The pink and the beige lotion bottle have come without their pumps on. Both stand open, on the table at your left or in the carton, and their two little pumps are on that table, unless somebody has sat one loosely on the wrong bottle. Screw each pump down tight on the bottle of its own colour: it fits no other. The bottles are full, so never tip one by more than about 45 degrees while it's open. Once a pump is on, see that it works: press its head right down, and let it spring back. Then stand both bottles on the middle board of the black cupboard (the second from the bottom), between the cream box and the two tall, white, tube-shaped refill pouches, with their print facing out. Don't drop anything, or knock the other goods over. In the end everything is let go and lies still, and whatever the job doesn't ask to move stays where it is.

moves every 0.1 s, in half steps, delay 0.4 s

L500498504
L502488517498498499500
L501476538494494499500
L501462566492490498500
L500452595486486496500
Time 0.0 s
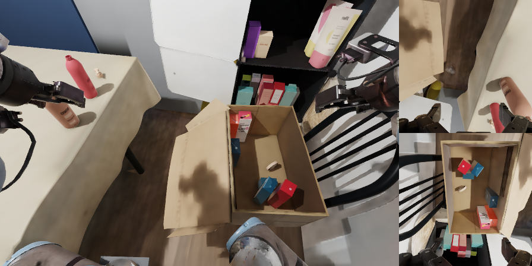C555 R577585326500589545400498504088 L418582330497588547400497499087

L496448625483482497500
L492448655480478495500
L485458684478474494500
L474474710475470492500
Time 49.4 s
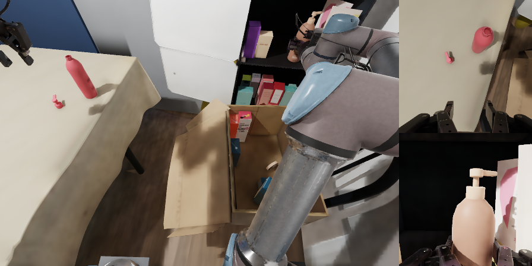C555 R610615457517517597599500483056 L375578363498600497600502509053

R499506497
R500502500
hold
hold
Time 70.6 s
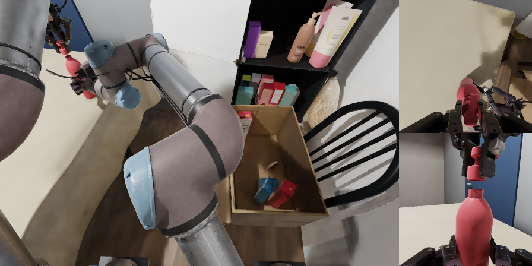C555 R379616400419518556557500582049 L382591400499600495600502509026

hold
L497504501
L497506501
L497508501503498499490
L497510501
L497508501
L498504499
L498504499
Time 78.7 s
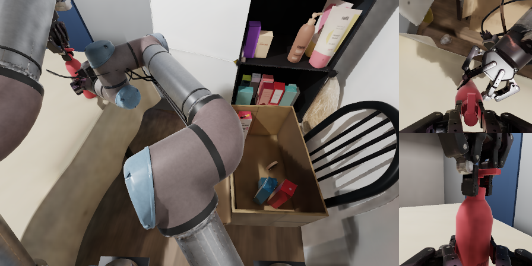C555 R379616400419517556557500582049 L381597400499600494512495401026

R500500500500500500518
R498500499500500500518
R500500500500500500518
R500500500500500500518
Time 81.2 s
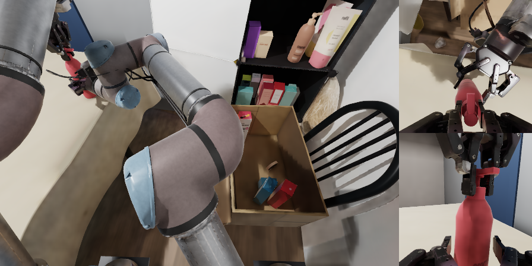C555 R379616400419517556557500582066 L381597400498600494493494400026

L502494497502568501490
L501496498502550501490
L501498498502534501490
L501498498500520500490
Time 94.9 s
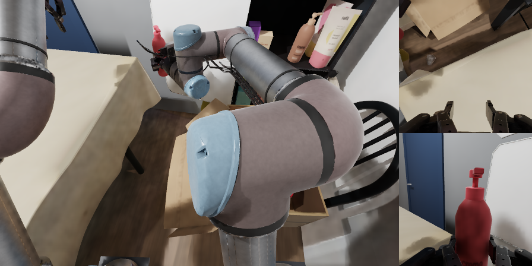C555 R462610428452518586587500549049 L382577401495600497442494419053

R801500501502546501490
R734500496500536500490
R836502473500552500490
R763502471500542500490
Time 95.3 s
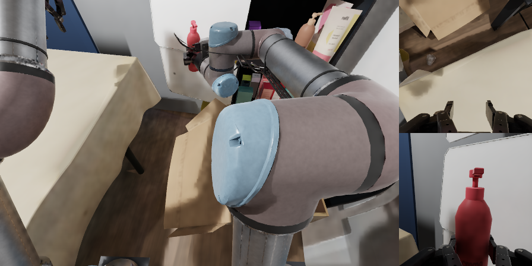C555 R498610434470518594595500531049 L382577401495600497442494419053

R821504443500552500490
R741504449500540500490
R769506429500546500490
R697504442500534500490
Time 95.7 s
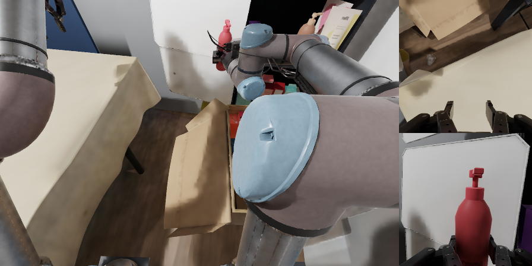C555 R527610434484517597599500516049 L382577401495600497442494419053

R698506431500534500490
R661504439500528500490
R615504454500520500490
R574502469500514500490
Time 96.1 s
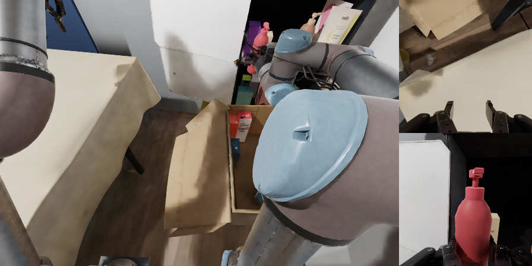C555 R560610428503518598600500497049 L382577401495600497442494419053

R540502484500508500490
R519500491
R509500496
R504500498
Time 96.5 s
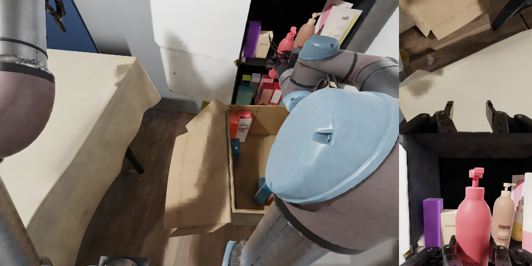C555 R580611421515518597599500485048 L382577401495600497442494419053

hold
hold
hold
hold
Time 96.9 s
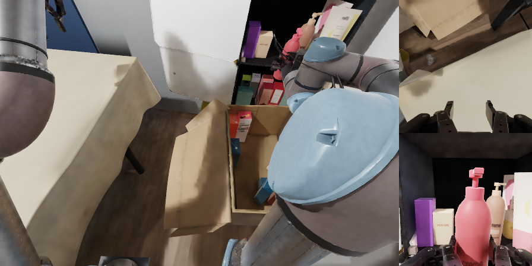C555 R584611419517518597598500483048 L382577401495600497442494419053

R502498513
R509496545
R517492589501500503490
R527496636
R531500672
R534508691500498504490
R529516691
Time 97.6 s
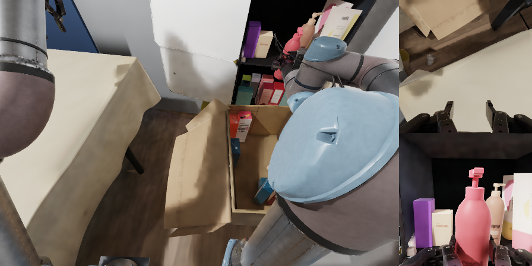C555 R584611422517517597598500482048 L382577401495600497442494419053

R522522671
R515522632
R508518588
R505512551
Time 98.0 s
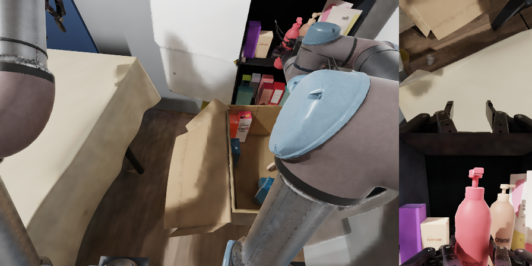C555 R588610439517517597598501483048 L382577401495600497442494419053

R501508526
R499506513
R499504506
R498504503
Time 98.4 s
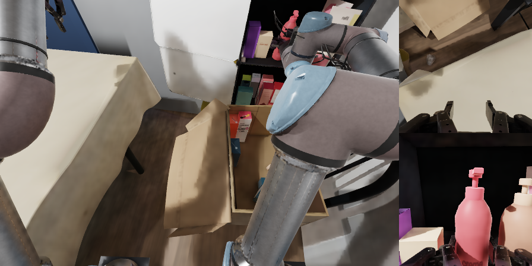C555 R590612456516518597599502483048 L382577401495600496442494419053

hold
hold
hold
hold
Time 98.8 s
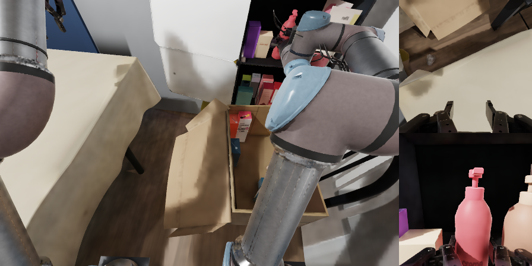C555 R591613459516518597599502483048 L382577401495600496442494419053

hold
R501500498
R501502498
R501504498
R501504498
R500504500
R500506500
R502504501502500501514
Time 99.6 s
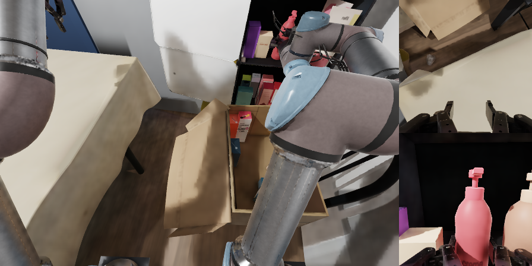C555 R590614459516518597599502483048 L382577401495600496442494419053

R502502501502500501513
R502502501502500501513
R502500501500500500513
R502500501500500500509
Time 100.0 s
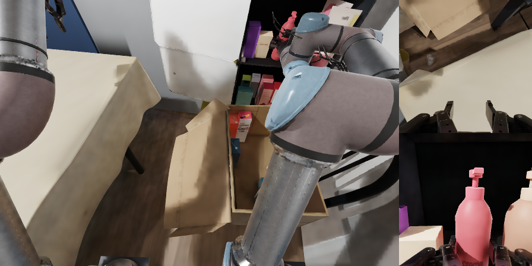C555 R590614459516518597599502483049 L382577401495600496442494419053

hold
hold
hold
hold
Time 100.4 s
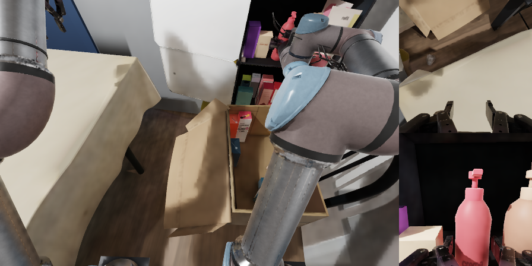C555 R590614459516517597599503483062 L382577401495600496442494419053

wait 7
R498498487
R494494455
R487490411
R480484365
R472486335
R469492328
R471496353
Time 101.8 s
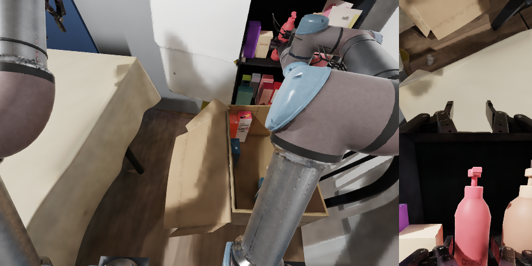C555 R590615457516518597599503483062 L382577401495600496442494419053

R479500395
R486500434
R492500465
R497498482
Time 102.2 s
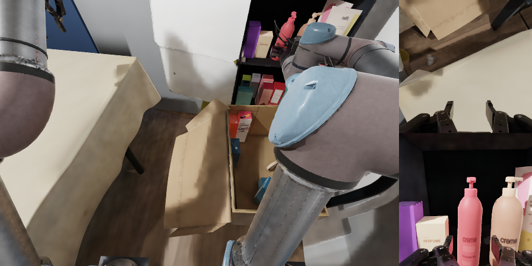C555 R588613440516518597599503483062 L382577401495600496442494419053

R498498492
R499498495
hold
hold
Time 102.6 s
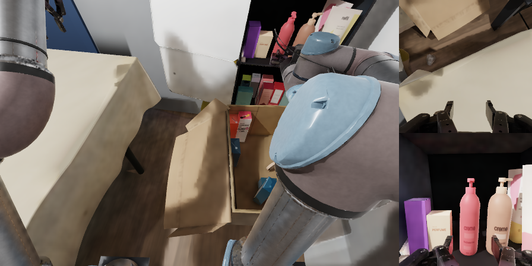C555 R585614430516518597599503483062 L382577401495600496442494419053

hold
hold
hold
hold
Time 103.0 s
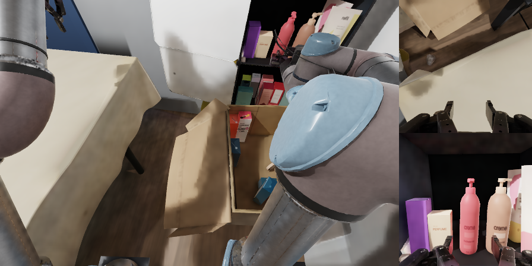C555 R585613429516517597599503483062 L382577401495600496442494419053

hold
hold
hold
hold
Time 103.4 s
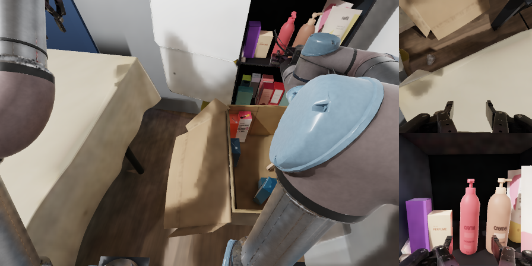C555 R585613429516517597599503483062 L382577401495600496442494419053

hold
hold
hold
hold
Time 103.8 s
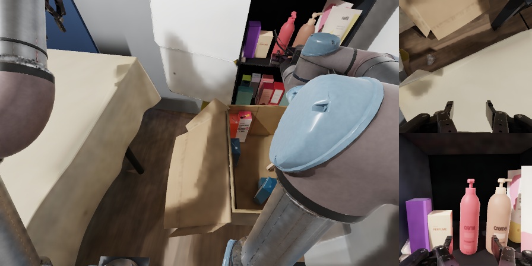C555 R585613429516517597599503483062 L382577401495600496442494419053

hold
hold
hold
hold
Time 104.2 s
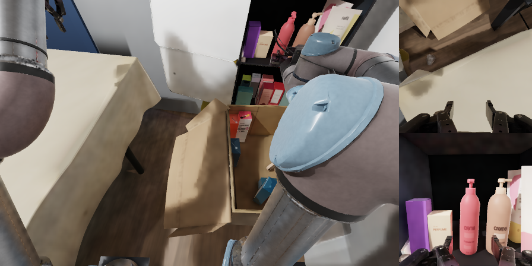C555 R585613429516517597599503483062 L382577401495600496442494419053

done
